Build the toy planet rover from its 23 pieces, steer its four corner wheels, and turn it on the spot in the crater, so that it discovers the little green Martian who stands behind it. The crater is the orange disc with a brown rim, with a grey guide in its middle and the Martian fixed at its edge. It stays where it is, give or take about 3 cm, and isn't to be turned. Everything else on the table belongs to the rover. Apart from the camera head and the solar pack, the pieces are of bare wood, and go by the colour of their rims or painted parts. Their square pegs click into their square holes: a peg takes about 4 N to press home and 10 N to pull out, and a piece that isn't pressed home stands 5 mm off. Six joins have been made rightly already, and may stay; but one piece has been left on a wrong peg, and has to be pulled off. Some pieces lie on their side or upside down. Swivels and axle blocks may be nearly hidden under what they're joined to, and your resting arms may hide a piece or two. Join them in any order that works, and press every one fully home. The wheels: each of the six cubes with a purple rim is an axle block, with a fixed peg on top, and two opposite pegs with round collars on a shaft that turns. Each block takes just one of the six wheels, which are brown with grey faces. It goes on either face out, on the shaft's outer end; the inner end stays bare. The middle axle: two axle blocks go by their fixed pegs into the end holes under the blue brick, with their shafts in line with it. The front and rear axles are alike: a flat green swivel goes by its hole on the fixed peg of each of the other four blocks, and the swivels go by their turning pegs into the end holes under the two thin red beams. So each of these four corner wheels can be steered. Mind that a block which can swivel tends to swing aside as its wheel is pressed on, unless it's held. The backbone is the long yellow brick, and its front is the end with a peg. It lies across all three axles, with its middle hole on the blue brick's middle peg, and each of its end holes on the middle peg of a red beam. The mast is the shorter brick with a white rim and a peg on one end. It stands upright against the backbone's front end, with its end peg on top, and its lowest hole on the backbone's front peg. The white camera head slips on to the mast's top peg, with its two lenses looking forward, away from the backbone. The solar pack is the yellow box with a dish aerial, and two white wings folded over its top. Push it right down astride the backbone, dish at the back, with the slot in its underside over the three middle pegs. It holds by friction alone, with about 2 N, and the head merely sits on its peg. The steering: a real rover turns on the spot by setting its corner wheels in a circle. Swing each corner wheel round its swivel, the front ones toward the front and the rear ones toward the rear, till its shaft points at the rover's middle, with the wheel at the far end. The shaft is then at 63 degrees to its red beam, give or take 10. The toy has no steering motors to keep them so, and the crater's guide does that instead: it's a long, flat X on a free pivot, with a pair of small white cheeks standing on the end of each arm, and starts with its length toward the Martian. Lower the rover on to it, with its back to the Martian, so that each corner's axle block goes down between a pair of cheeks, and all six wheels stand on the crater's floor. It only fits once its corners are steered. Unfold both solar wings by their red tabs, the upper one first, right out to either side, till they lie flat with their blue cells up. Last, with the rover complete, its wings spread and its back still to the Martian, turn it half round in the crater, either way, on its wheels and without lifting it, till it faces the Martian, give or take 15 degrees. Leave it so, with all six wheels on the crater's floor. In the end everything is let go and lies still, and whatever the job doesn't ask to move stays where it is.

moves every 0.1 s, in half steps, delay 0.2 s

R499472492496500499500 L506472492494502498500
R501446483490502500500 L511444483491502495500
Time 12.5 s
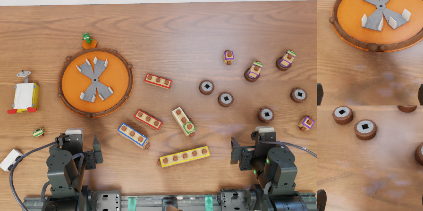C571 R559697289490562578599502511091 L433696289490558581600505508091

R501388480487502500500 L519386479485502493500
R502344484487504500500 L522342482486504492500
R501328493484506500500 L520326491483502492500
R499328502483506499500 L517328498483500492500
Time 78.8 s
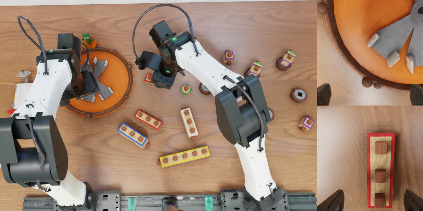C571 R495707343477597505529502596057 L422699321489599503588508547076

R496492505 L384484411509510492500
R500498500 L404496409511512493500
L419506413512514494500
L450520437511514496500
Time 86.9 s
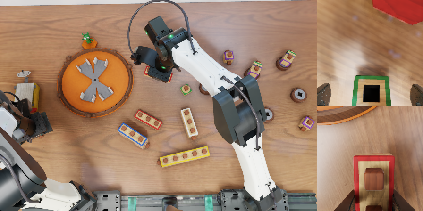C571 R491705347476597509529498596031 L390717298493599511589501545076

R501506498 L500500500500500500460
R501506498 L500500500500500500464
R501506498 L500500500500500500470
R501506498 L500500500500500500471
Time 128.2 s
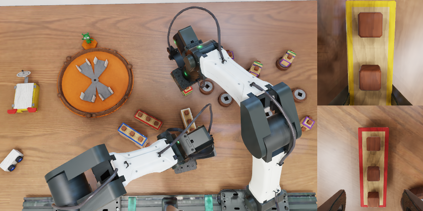C571 R517703340490598515584501554054 L514716279522597506523501403031

R617396432513498523500 L518368583510470485490
R610432409508492522500 L505372632512448482490
R598454399507486523500 L484392656512434484490
R548482408506464528500 L455418666512424489490
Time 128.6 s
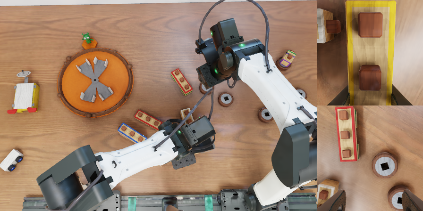C571 R537685333482596523587505549054 L511704286518598506536499407031

R508502422506444531500 L440440666508420493490
R457528445507418536500 L428474652505424497490
R428540458509402543500 L422494640505428497490
R411542468516394554500 L438514601507446498490
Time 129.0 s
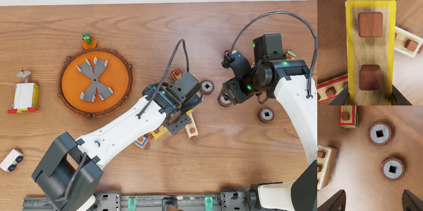C571 R546685322466592520575514565054 L501696311515598515571500430031

R411544468521394560500 L458526579508460496490
R414532470534402570500 L483522548508478496490
R416520474543408578500 L490522525505488497490
R421510481553422585500 L491514511503494500490
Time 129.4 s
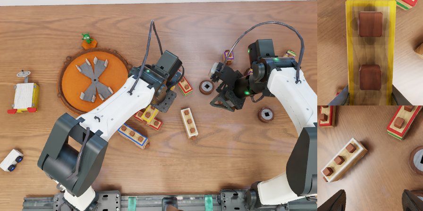C571 R535694319439579498528524593054 L493701324512597520586500449031

R426504487559436587500 L493504509
R424498493556456578500 L494498513
R422500492549470564500 L494496513
R427496480528484545500 L494496513
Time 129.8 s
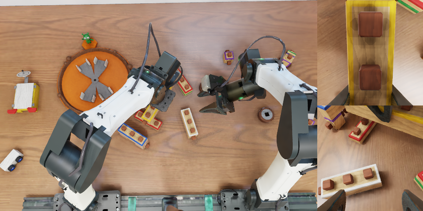C571 R525701320416553488488503599054 L492704324511597520586500450031

R428498468508490529500 L494494513
R452494467492496519500 L496494512
R474490469483498512500 L498494509
R486488476485500509500 L501494506
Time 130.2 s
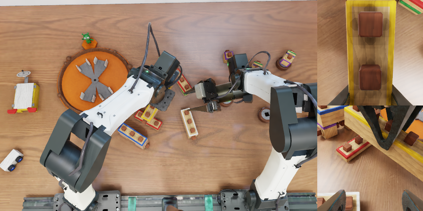C571 R515703320410542490481483597054 L492704325511597520587501450031

R489490479489500507500 L501496506
R489490479491498508500 L502496504
R489490479492498507500 L502496504
R491490485495498506500 L502496501
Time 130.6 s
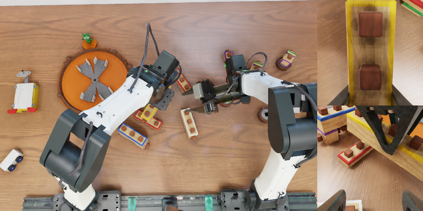C571 R514702319409540489482486597054 L492704325511597521587501451031

R495492491 L502496501
R498492496 L502496501
R500494497 L502496501
R498496499 L502496501
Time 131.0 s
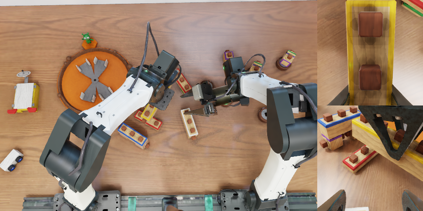C571 R513702318408537487482488598054 L492704325511597521587501451031

R500496500 L502496501
R500496500 L502496501
L502496501
L502496501
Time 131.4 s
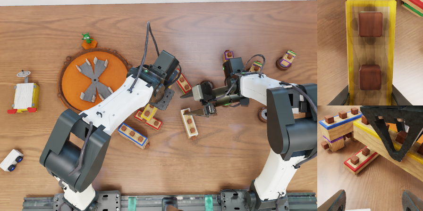C571 R513702317408537487482488598054 L492704325511597521587501451031

L502496501
L502496501
L502496501
L502496501
L502496501
L502496501
L502496501
L502496501
L502496501
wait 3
L500508503
L501520506
L501528506
L496540499
L492542491495500503490
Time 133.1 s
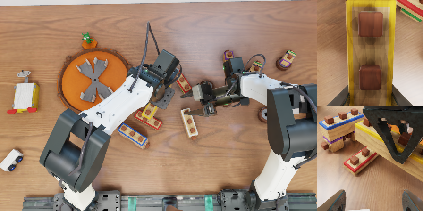C571 R513701317408537487482488598054 L493703327513596524587501451031

L487544484491500505490
L485544480489500507490
L485544480489500507490
L485542480489500507490
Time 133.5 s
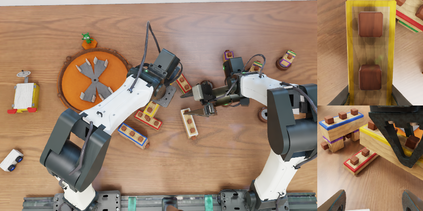C571 R513701317408537487482488598054 L494703329514595526587501451031

L485542480489500507490
L486534482491500505490
L492518491495500503490
L497506498
hold
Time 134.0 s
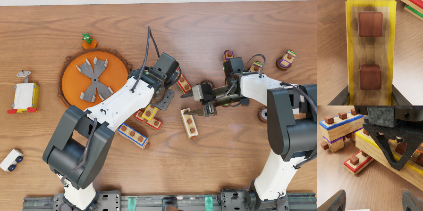C571 R513701317408537487482488598054 L492708326511597522587501451031

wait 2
L500504500
L500508500
L500510500
L498512499
L498508499
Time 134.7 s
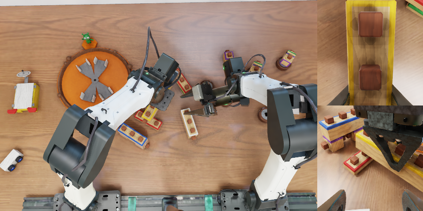C571 R513701317408537487482488598054 L492709326511597522587501451031

L500504497
L500502497
hold
hold
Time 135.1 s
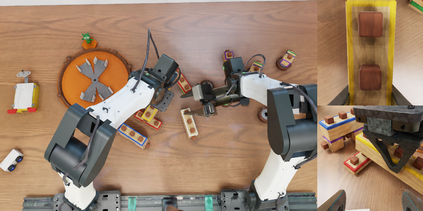C571 R513701317408537487482488598054 L492710326511597522587501451031

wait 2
L500500500
L502502501
L502504501
L500506500
L500508497
L500510497
L500508500
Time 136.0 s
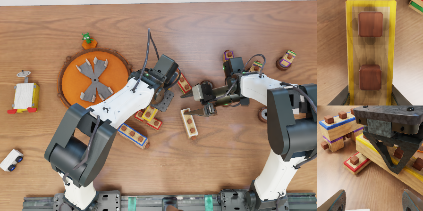C571 R513701317408537487482488598054 L492710326511597522587501451031

L500506500
L500506500
L500506500
L500506500
L500506500
L500506500
L501506498
L500506497
L500506497
L499506494
L498506493
L498506493
L498506493
L498506493
L498506493
L498506493
L498506493
L498506493
L498506493
L499506492
L499506489
L497506488
L497506485
L497506485
L497504488
L504492495
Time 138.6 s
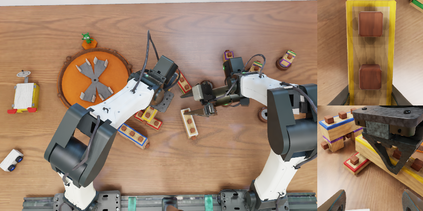C571 R513701317408537487482488598054 L491712325511597521587501451031

L504492495
L502492497
L500492497
L500492497
L501492498
L500492497
L500492500
L501492498
L500494500
L500494500
L502494501
L500494503
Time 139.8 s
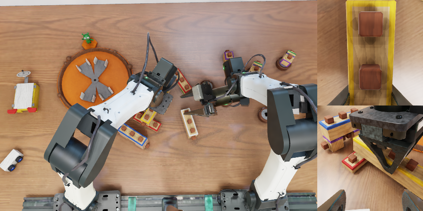C571 R513701317408537487482488598054 L491712325511597521587501451031

L502494504
L502496501
hold
hold
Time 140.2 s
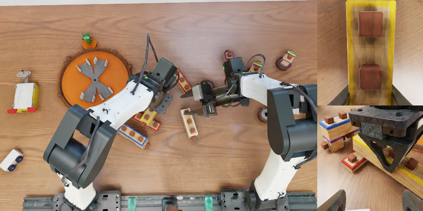C571 R513701317408537487482488598054 L491711324511597522587501451031

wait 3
L500504500
L500508500
L498514496497500500490
L497518495496500502490
L496522492
L495528491495500503490
L495532491495500503490
L495536491493500505490
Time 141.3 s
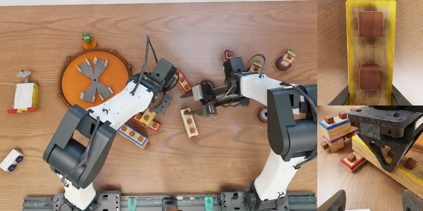C571 R513701317408537487482488598054 L490712324510597521587501451031

L493540489492500504490
L492544488492500504490
L492542488491500505490
L493540487491500505490
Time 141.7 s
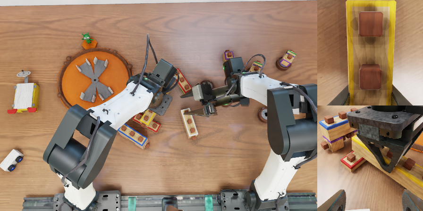C571 R513701317408537487482488598054 L490712324511597521587501451031

L492540488491500505490
L492540488491500505490
L492540488491500505490
L492540488491500505490
L492536488491500505490
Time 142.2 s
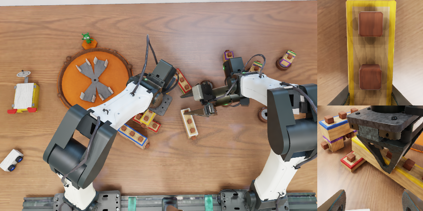C571 R513701317408537487482488598054 L490713324510597521587501451031

L493536487492500504490
L493530487492500504490
L491526485495500503490
L490530484492500504490
L486536482491500505490
L486540479491500505490
L486544476489500507490
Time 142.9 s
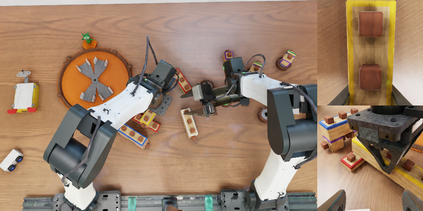C571 R513701317408537487482488598054 L490713324511597522587501451031

L485544478489500507490
L484542475487500507490
L484542475487500507490
L486542476488500508490
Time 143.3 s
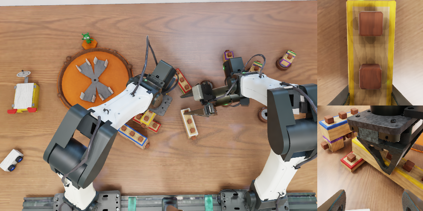C571 R513701317408537487482488598054 L490713324511597522587501452031

L485542478488500508490
L484542475487500507490
L484542475487500507490
L486542476488500508490
L488536480489500507490
L490530484491500505490
L493518489495500503490
L498506496497500500490
R508494522500508500500 L500488497
R516486544502514501500 L500468500500500500490
R533486577502524501500 L508436512501506498490
R551484607502534501500 L520402529505512497490
R562500621502538504500 L543370562512532489490
R566526616493538505500 L556360578514550486490
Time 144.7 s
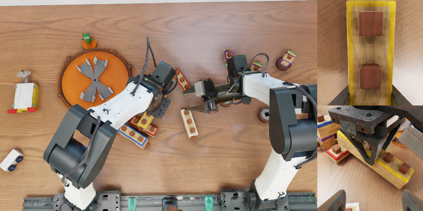C571 R517700326407537498491483598054 L488711321506599514587502451031

R560548588485532506500 L559394583512568484490
R550554565482526506500 L555442582508578486490
R530536539486516504500 L540502559503570490490
R516520525489510504500 L532530540502558491490
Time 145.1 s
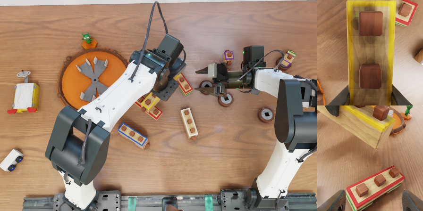C571 R526704341407534515508480598054 L497693333515597518572501431031

R508510516493506502500 L521526525502540491490
R506512515493504502500 L521510525506524489490
R506512512493504502500 L517492521509514489490
R507512513 L512486517506508489490
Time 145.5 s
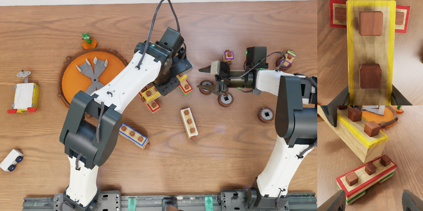C571 R527705343408534517511483598054 L499701335518598511555499417031

R507510511 L507490511503506492490
R505506507 L505490509501506493490
R502502504 L505490509501506493490
L505490509501504493490
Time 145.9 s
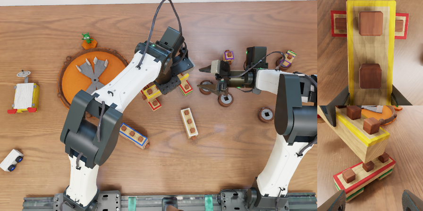C571 R528706344408534517513485598054 L500701336519597513554500416031

L505490509502504494490
L505490509
L507490508
L505492509
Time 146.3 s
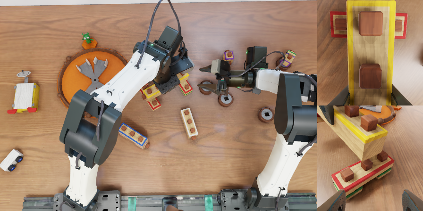C571 R528706344408534518513485598054 L500700337522597511552498415031

L504494508
L502498504
hold
hold
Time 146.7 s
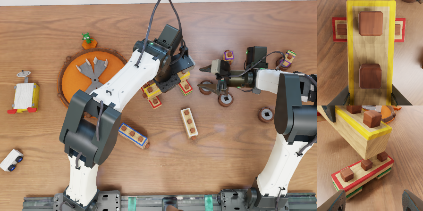C571 R528706344408534518513485598054 L501699338523597513552499414031

hold
L500512500
L501520498504500501490
L498528496
L492538484
L489534479495498506490
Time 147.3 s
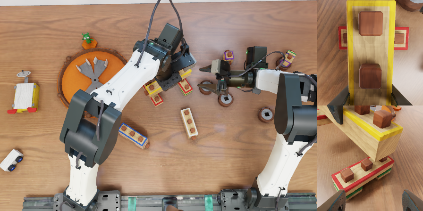C571 R528706344408534517513485598054 L502700340525595517552501414031

L491526480495500506490
L491524480494498508490
L491520480495498506490
L489520481495498506490
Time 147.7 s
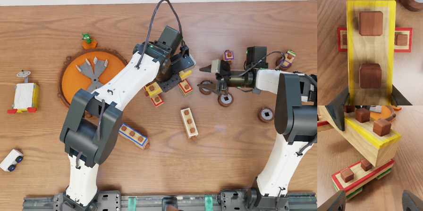C571 R528706344408534517513485598054 L502701340525595517552501414031

L491520480495500506490
L493512487496498505490
L496506492
L497502495
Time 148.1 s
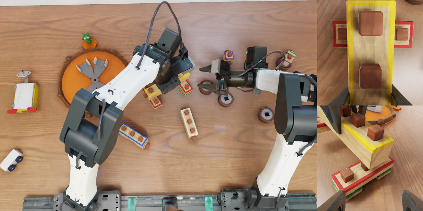C571 R528706344408534517513485598054 L501703339524596515552501414031

L498500496
hold
L503496500
L503496500
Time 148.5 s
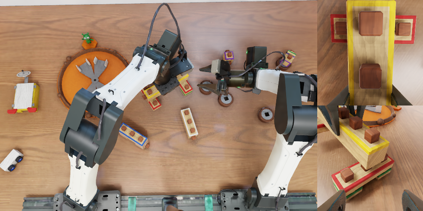C571 R528706344408534517513485598054 L500704338522596515553501415031

L502496501
L500496500
L500496500
L500496500
L500496500
hold
L500496500
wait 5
L500500500
L501502498
L503504500
L504504501
L505500504
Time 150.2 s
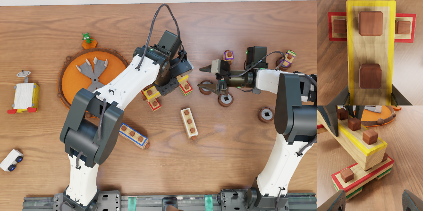C571 R528706344408534517513485598054 L500705337522597514553500415031

L503500502
L503500502
L503500502
L505498504
L503498502
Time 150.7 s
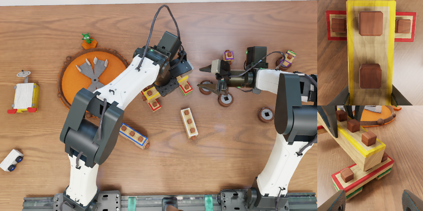C571 R528706344408534517513485598054 L500705337522596514553501415031

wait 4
L502500501
L502502501
L502504501
L502506501
L500508500
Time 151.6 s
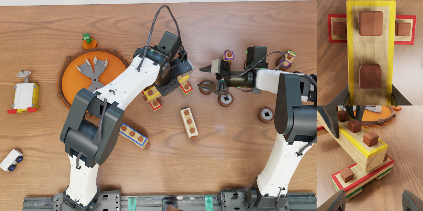C571 R528706344408534517513485598054 L500705338523596515553501415031

L500510497
L498510496
L498512496
L498510496
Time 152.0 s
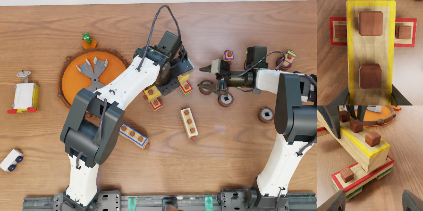C571 R528706344408534517513485598054 L501705338523596516553501415031

L498508496
L498510496
L497510498
L497508498
L498508499
L498506499
L498506499
L498506499
L498506499
L498506499
L498506499
L498506499
L498506499
L500504500
L500504500
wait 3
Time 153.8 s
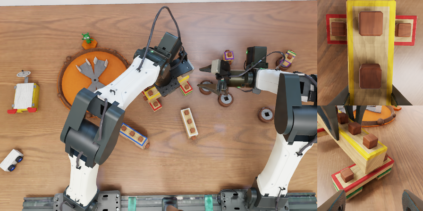C571 R528706344408534517513485598054 L501706338523596515553501415031

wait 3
L500504500
L498506499
L497512498499500502490
L493518492496500505490
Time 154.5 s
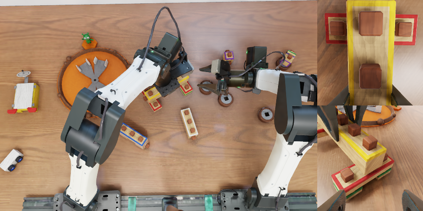C571 R528706344408534517513485598054 L501707338523596515553501415031

L492522491495500506490
L489522488495498506490
L487528487494498508490
L484534485493498509490
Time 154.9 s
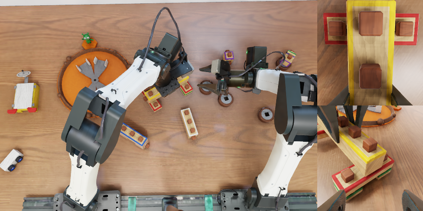C571 R528706344408534517513485598054 L501707338523596515553501415031

L481538482491500511490
L481544479491500511490
L479548478490500513490
L476552476487498513490
L473554473486498514490
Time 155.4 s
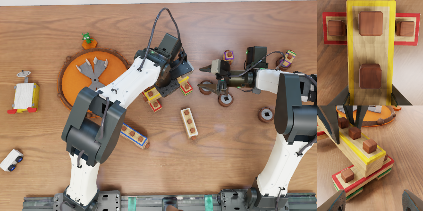C571 R528706344408534517513485598054 L501708338523596515553501415031

L473556473486498514490
L470558471485498516490
L468564470485498516490
L469562468485498516490
L469562468485498516490
L471562469485498516490
L470562471485498516490
L469562468485498516490
L469562468485498516490
L468562470485498516490
L469562468485498516490
L473556473486498514490
L476548476487498513490
L482536484491500511490
L489524488495500506490
L492510494496500505490
L497496498499500502490
L497472498
L496450499500498500490
L487418484503492500490
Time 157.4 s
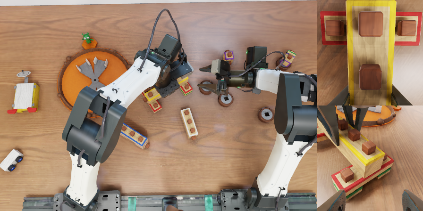C571 R528706344408534517513485598054 L500709337522597514553500415031

L478390470507486498490
L454370438508474496490
L437366415512464494490
L418392384508458496490
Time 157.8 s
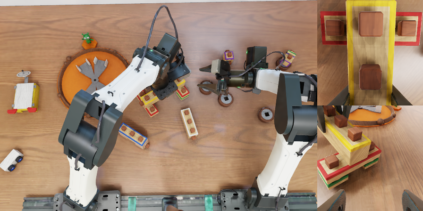C571 R528706344408534517513485598054 L496700331519598511558498418031

L410422372506452499490
L408454374504452501490
L412476379504452501490
L431500410503462500490
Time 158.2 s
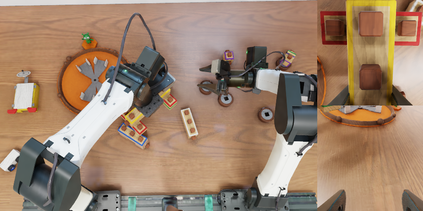C571 R528706344408534517513485598054 L482686309517597515573498432031

L447518438503470500490
L471526469504482501490
L484524488506488499490
L493508499507494501490
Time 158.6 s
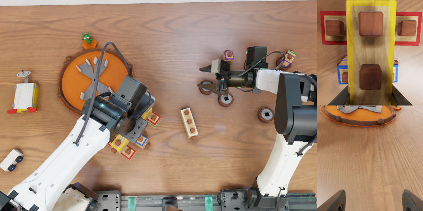C571 R528706344408534517513485598054 L473690296513598516583498445031

L494496501507496501490
L498490503508498499490
L498490503508500499490
L496490502508500499490
